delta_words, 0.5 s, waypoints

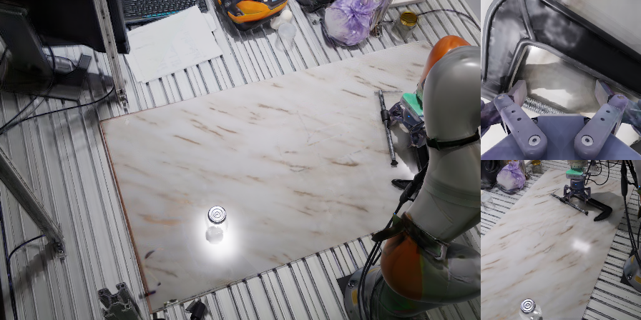R 638 1331 790, 0 100 0, 52 -1 -86, 88. Camera 1339, 8 89 45, 100 -9 0

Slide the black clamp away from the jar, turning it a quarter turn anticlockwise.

R right 39 away 38 ccw 16 open 1
